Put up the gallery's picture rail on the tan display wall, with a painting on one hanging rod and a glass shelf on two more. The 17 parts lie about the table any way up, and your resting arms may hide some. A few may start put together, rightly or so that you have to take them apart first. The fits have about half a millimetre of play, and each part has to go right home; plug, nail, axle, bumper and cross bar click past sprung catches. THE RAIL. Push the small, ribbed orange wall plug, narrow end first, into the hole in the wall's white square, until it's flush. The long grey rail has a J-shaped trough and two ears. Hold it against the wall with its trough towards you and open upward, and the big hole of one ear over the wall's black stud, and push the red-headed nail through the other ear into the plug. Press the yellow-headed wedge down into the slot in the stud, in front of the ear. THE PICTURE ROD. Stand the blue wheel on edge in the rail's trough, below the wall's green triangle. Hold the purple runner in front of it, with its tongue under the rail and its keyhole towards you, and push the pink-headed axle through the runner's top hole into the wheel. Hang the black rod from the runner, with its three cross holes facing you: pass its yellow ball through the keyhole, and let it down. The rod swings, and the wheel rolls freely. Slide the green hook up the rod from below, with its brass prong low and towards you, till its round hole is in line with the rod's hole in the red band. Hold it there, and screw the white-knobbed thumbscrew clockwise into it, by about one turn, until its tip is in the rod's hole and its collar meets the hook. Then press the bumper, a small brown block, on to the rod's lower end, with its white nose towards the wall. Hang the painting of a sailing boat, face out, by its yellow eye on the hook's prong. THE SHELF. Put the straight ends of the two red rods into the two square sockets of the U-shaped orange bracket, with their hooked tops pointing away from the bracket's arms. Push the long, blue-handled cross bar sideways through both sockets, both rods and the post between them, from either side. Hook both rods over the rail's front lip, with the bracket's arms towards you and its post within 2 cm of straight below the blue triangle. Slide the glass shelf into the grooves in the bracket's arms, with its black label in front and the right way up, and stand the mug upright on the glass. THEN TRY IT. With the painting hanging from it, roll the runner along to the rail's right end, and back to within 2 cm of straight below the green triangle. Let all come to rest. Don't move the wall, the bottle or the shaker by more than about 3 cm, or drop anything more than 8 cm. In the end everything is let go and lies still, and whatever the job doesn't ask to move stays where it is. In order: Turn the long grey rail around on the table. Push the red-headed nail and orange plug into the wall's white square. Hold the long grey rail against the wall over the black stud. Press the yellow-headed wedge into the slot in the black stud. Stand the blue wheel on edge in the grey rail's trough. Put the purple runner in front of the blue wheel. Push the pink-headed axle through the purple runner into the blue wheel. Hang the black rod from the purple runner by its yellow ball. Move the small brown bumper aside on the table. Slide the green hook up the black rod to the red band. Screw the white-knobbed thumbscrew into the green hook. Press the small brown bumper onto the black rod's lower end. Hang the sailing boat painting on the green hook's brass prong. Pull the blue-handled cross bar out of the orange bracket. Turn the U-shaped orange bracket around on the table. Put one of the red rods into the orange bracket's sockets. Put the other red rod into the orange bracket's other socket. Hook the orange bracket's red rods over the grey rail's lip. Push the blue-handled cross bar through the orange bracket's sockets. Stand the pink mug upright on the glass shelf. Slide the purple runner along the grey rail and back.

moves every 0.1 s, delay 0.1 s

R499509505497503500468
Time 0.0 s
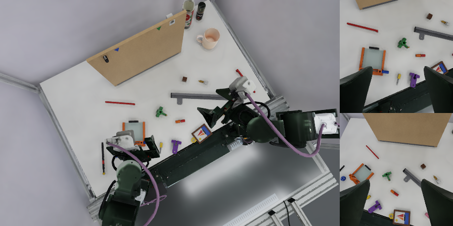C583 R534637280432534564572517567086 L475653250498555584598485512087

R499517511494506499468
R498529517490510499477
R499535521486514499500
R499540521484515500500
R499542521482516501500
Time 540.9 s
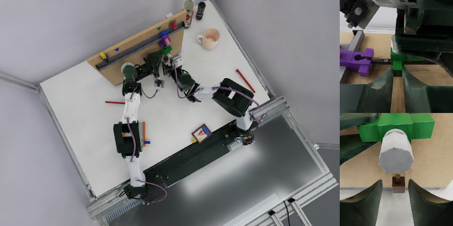C583 R497715349449501586586505550042 L496693347588501547502600495014

R500518506497500495500
R500512504498500497500
R498505501
R498499500
R498497499
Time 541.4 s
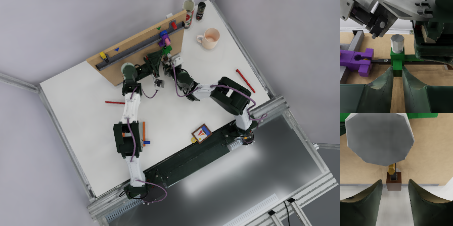C583 R498720351450506587587503550042 L496693347588501547502600495014

R499498499
R499498499
R499498499
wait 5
R501498501500500500460
R501499501500500500460
R500498500500500500472
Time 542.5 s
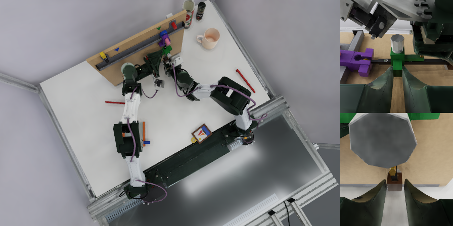C583 R498720351450505586587503550025 L496693347588501547502600495014

R500499500500500500480
R500499500500500500480
R500499500500500500479
R499496500501500501490 L499502500
R499494500 L498505500498500500490
R499492501502500502490 L498507500
R499490501502500503490 L500509500496500499490
R498488501502500503490 L500512500495500499490
R498486502503500504490 L500514500495500499490
R498486502503500504490 L500514500495500499490
R498486502503500504490 L500514500495500500490
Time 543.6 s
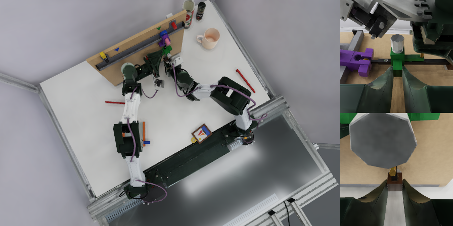C583 R497719351450505586587503550021 L496693347588501547502600494014

R498490501502500503490 L500509500497500500490
R499494500501500501490 L499505501499500500490
R500498500500500500490 L499501501501500500490
R501502500500500499490 L499496501502500501490
R502505499499500498490 L499493501503500501490
R502508499498500497490 L499491501504500501490
R502509498498500497490 L499490501505500501490
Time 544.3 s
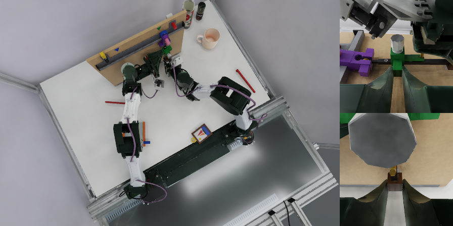C583 R497719351450505586587503550021 L496693347588501547502600495014

R502509499498500497490 L499490501505500501490
R502509498498500497490 L499490501505500501490
R502509499498500497490 L499490501505500501490
R502509499498500497490 L499490501504500501490
R502507499 L499493501503500501490
R501504499499500498490 L499496501
R501502500500500499490 L499499501501500500490
R500499500 L499501501500500500490
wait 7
R501500500500500500522
R501501500500500500522
R501500500500500500521
L500503500
L500505500
L500506500
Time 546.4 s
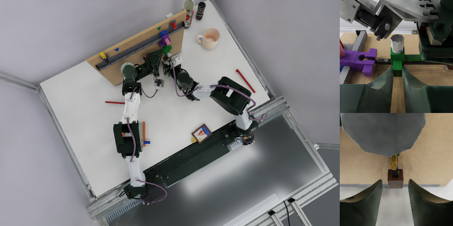C583 R497720351450506586587503550042 L496691347588500547502600496014

L500506500
L500505500
L500506500
R505498492 L500505500
R508498486 L500505500
R511498483 L500504499
R506495486 L500502499
R504493487501500503500
R504494489501501503500
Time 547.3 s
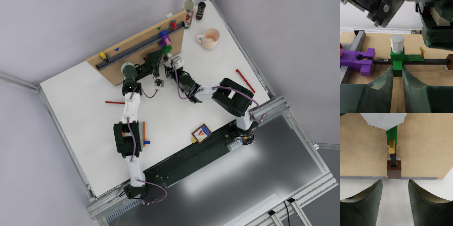C583 R500720348449507586586502551042 L496692347588500547502600496014

R507496488
R507495489 L500502499
R506495489
R506495490
R506495491501501502500
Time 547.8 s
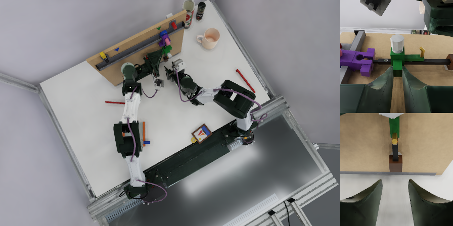C583 R502720344449507586586502551042 L496692347588500547502600496014

R505497494
R503497496
R502497497
R502497497
R502498497
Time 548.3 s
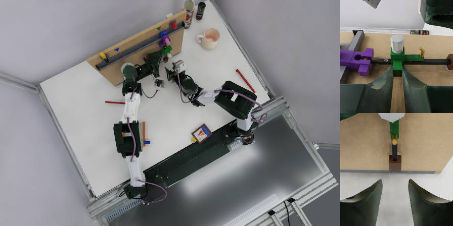C583 R502720343449507586586502551042 L496693347588501547502600495014

R501497498
R501498499
R501498500
hold
hold
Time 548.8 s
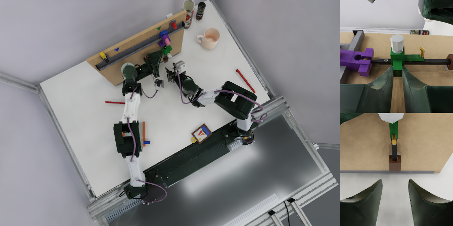C583 R503719342449506586586503551042 L496693347588501547502600495014

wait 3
L499499501501500501490
L499499502502500501490
L499499502503500502522
L499499503504500502522
L499499503503500502521
L499500503
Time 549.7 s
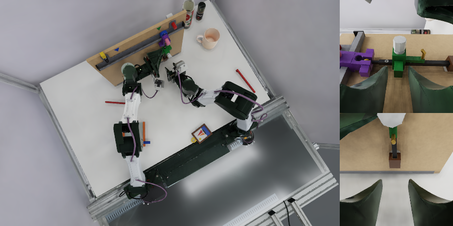C583 R503719342450505586586503550042 L496693347588501547500600498034

L492500499
L486500496
L482501487
L480500479
L486492469501500499500
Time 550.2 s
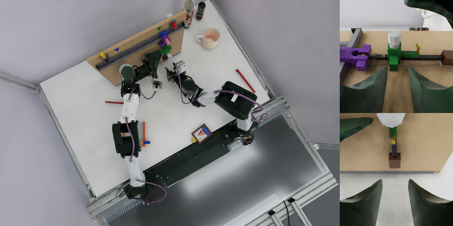C583 R503719342450505586586503550042 L493696345588502547500600497035

L491484463501500499500
L491479460498497498500
L487474461495495497500
R499498500500499497540 L476465470494492496500
R499495500500498494540 L466461479492489495500
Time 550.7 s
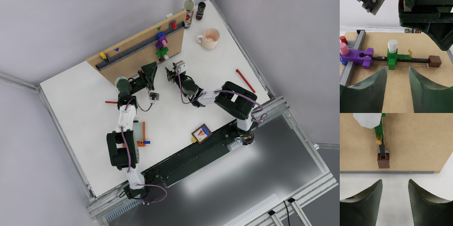C583 R503719342450505586586503550054 L488692329587503550501600492036

R499492500499497492532 L462468486490488494500
R499489499499495488506 L460479486485487493500
R499489499499493485500 L461486486482487492500
R498489500499492483500 L460488485481486491500
R499488499499490481500 L459487483481486490500
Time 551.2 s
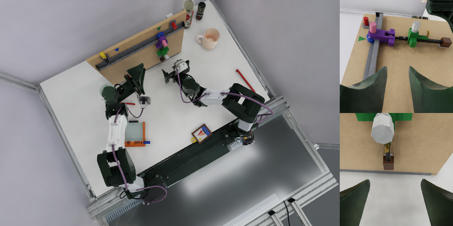C583 R503714341447510584585498553086 L475681324580503559506599486036

R501487499498490479500 L459487481481485490500
R504487499498490479500 L461490481481486490500
R507485496498489478500 L461492481481486489500
R510486493497488478500 L460494482480485488500
R512490491497488478500 L462498484481486488500
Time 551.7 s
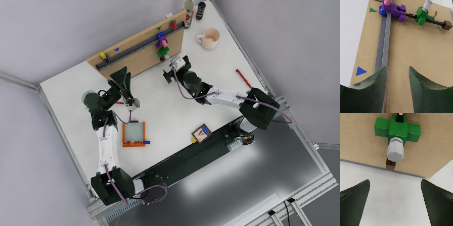C583 R505705338440523577575483563086 L458672316569508572518594472036

R516488488496488478500 L461497485481485488500
R520487485496487478500 L460493486482485488500
R520489485496487479500 L462489489485486489500
R524487482496487480500 L461482488486486489500
R527487478495486480500 L461480486487485488500
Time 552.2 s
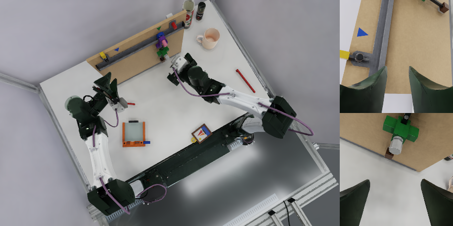C583 R511698333437536569563473572086 L444671311558514580533586461036

R527490478495486480500 L465482485487486488500
R530489475494486481500 L468483484488487489500
R531490474494486482500 L471484483488488489500
R534492470493486482500 L472484483489488489500
R535492468493486483500 L475485483490488490500
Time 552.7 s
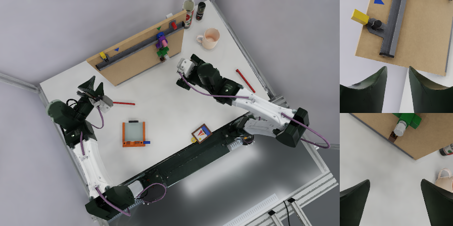C583 R521691324435550558547467582086 L431667306547519586547577457036

R535492467493486484500 L479486484491489491500
R536493466493485485500 L482486485492490492500
R526498475494488487500 L487487489494493493500
R523504471493487487500 L492489493496495495500
R520508466492486486500 L497490496498497497500
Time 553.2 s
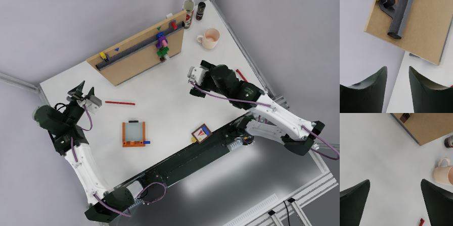C583 R533685312436562545531467589086 L423664301540524589558568455036

R517509468492487487500 L499491498499498498500
R511511464492485486500 L499490499
R503516460492483486500 L499489499
R499518464492485487500 L499489499
R496524465492485486500 L499492499
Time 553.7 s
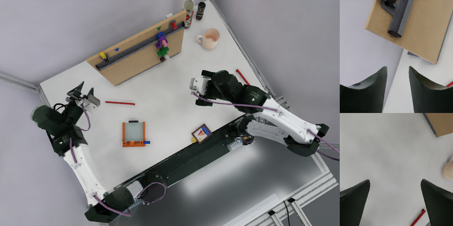C583 R538688301439572532515471594086 L423664301539525589560566455036

R494528467492486485500 L500495499
R492532467492486484500
R493536464492486483500
R496537464493486483500
R499536465494487483500
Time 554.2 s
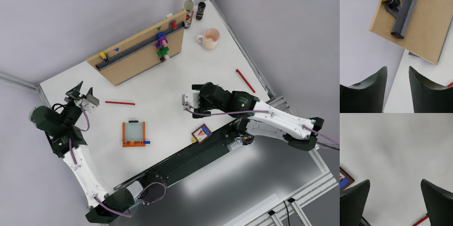C583 R534696288445582516495477597086 L423662301539524589560566456036

R504538464495488481500
R507539464495488480500
R510537467496489480500
R514537467497489479500
R517537467498489478500
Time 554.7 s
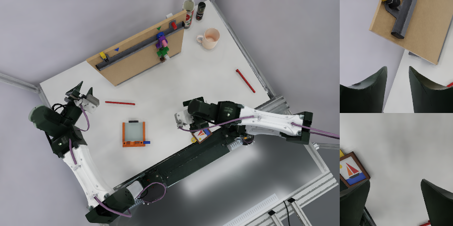C583 R532707273458591502472485595086 L423662301538524589561566456036

R517534470498490480500
R521534470499490479500
R525534470501490478500
R524530474501491480500
R527531474502490479500
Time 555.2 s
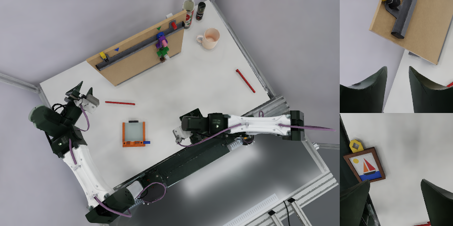C583 R535717259474596496454492588086 L423662301538524589561566456036

R528529479503491479500
R527527481504491480500
R526526485504493482500
R524524491504495484500
R523521495503497486500
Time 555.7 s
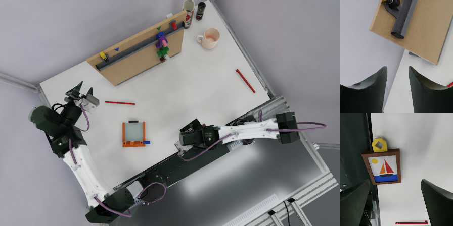C583 R540724251488599495443497582086 L423662301538524589561566456036

R519519496503497488500
R516515498503498489500
R513515499503498491500
R511515500503499492500
R511516501502499492500
